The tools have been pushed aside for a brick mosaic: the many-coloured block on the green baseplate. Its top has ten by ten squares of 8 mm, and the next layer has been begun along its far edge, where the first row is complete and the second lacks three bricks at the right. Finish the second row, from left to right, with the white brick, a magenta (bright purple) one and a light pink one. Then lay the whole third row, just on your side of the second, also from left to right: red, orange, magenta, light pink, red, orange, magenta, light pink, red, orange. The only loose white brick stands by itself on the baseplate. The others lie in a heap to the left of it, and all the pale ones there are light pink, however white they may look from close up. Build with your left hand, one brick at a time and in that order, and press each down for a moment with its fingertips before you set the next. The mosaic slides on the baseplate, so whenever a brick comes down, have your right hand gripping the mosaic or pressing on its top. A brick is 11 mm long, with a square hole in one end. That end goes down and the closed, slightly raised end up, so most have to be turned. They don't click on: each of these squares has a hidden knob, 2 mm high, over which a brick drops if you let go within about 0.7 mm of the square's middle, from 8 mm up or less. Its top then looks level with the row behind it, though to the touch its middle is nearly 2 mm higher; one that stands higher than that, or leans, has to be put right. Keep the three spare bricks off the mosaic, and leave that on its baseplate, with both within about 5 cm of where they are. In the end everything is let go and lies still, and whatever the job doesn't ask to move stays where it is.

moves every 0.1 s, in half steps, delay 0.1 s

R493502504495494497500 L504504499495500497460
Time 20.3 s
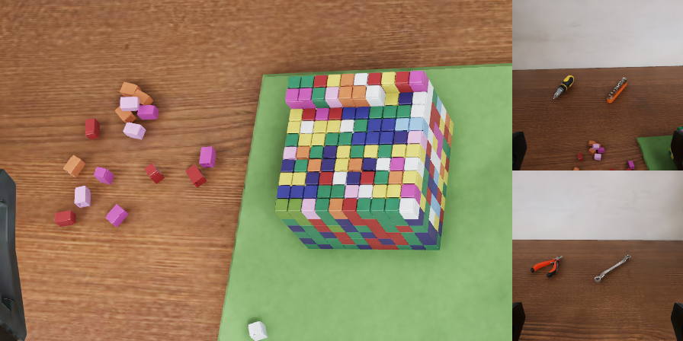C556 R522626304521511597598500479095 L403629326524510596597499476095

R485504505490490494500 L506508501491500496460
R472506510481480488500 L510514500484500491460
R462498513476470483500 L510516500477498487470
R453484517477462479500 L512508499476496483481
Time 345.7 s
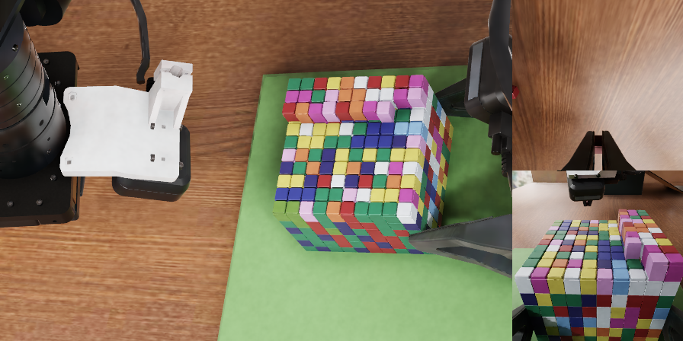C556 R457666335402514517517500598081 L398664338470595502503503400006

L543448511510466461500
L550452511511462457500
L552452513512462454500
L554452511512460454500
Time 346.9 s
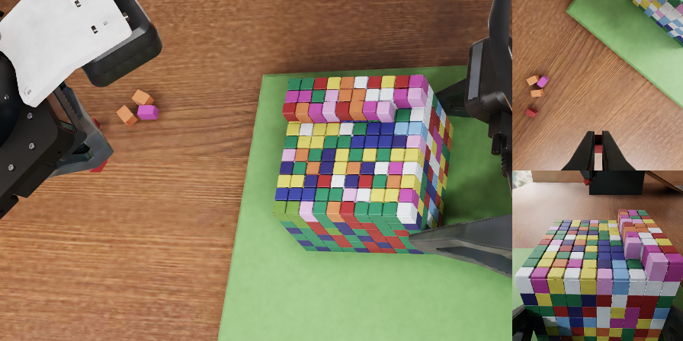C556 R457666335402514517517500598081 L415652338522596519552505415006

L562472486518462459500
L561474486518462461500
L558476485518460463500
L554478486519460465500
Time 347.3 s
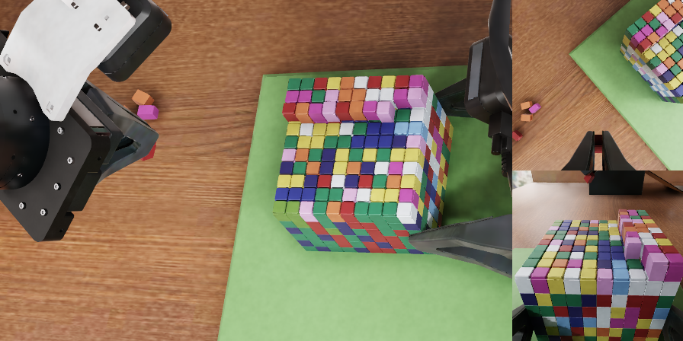C556 R457666335402514517517500598081 L424650337535586537566505425006

L549482489521458467500
L543484492522456469500
L540488495523454472500
L538488498523452474500
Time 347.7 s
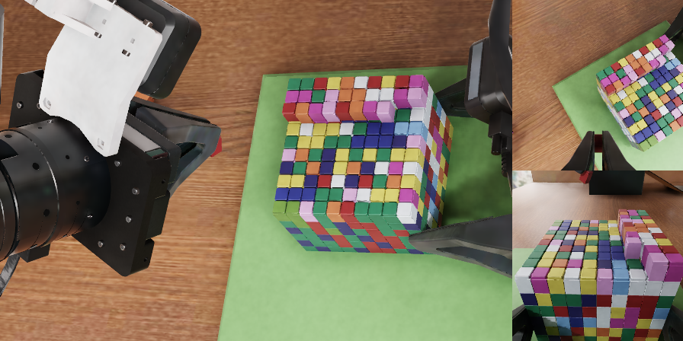C556 R457666335402514517517500598081 L434649335543573554577502436006

L535488500525450476500
L530490504528448477500
L526496505528448479500
L523500503531446483500
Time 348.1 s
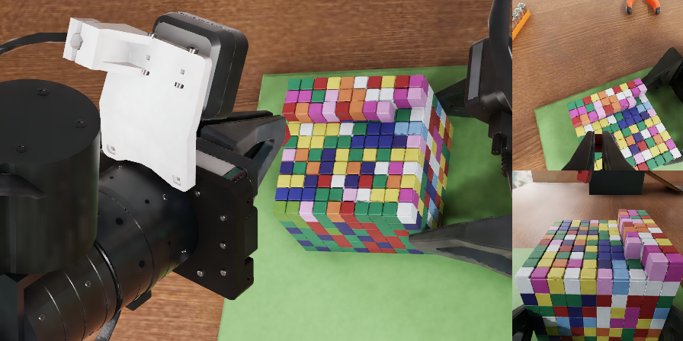C556 R457666335402514517517500598081 L446648334540555573588500452006

L524500505531446485500
L520498506532448487500
L504494507525456490500
L506486509521466491500
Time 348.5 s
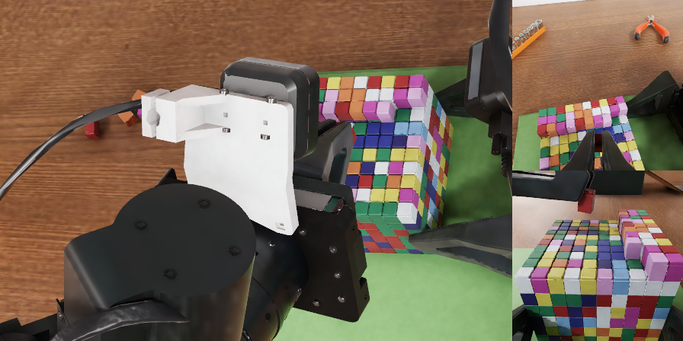C556 R457666335402514517517500598081 L452651333529543585594502467006

L515476513518472488500
L525476511516480488500
L526476508515484486500
L524476507513488487500
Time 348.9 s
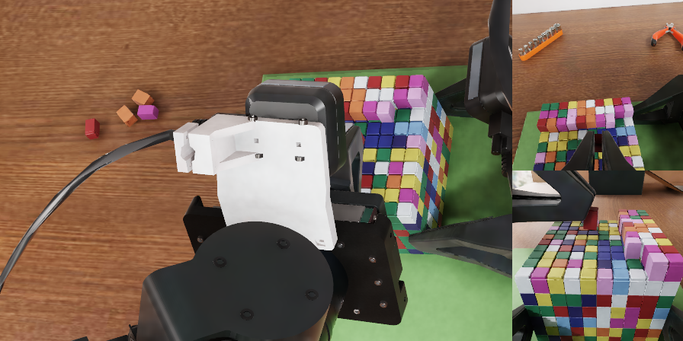C556 R457666335402514517517500598081 L453652334520536591597503478006

L526480505510490490500
L528482504508492490500
L532482505506494488500
L526480505506494488500
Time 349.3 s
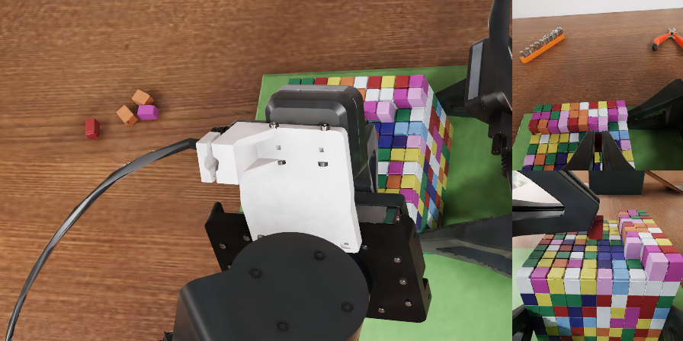C556 R457666335402514517517500598081 L455654334517535592598504480006

L521478503506496488500
L519478502506496488500
L519478502506496488500
L519478502506496488500
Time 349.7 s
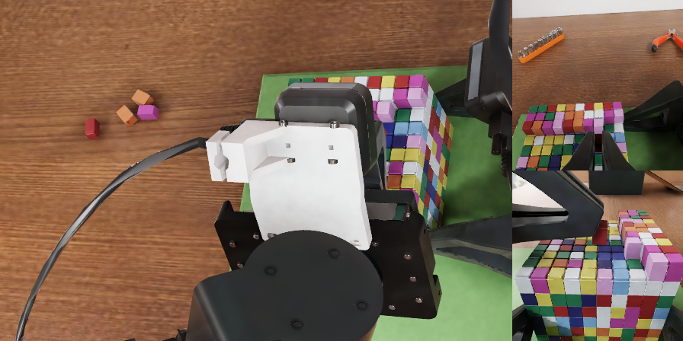C556 R457666335402514517517500598081 L455654334517534592598504481006

L519476502506498488500
L515480503504498491500
L506490501
L504494501
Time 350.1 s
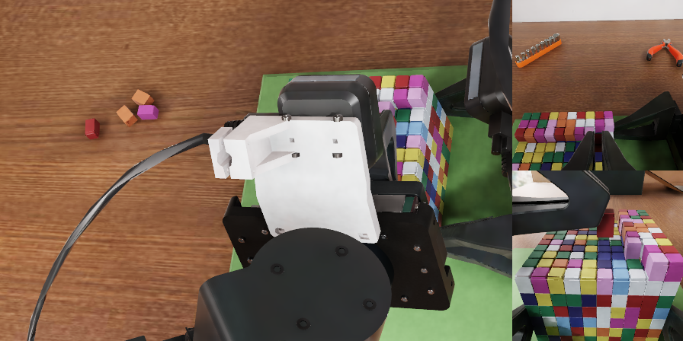C556 R457666335402514517517500598081 L457651335517531593598500482006

hold
hold
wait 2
L500504502
L499510506500498500500
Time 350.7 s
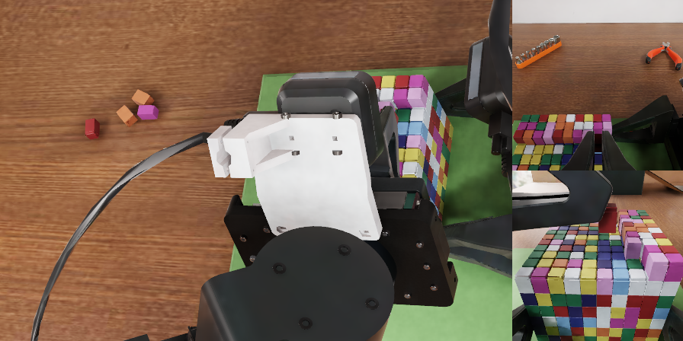C556 R457666335402514517517500598081 L458651335517531594598499482006

L498514509
L496514509
L498512511
L498510509
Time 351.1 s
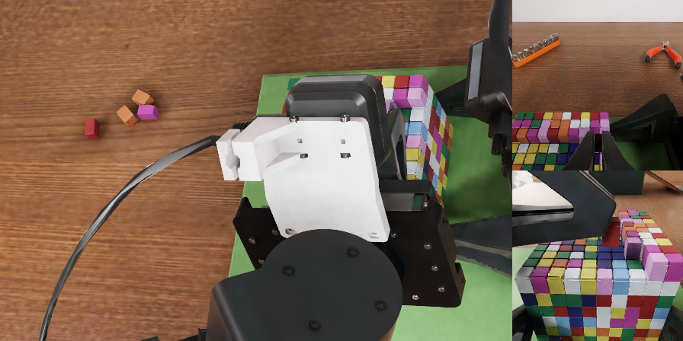C556 R457666335402514517517500598081 L458652335517531594598499482006

L496510511
L496506509
L496506509
L496506509
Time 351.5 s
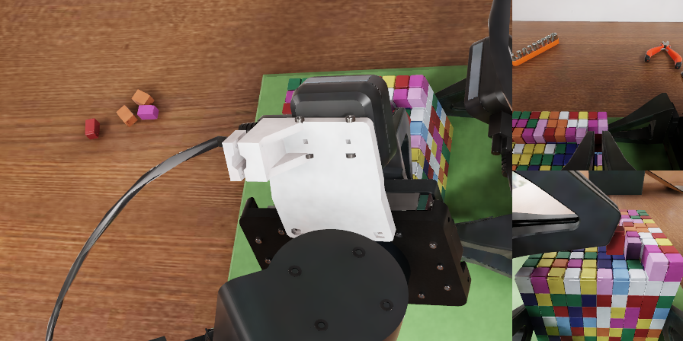C556 R457666335402514517517500598081 L459653335517531594598498482006

L495506507
L494506508
L494504508
L497504505
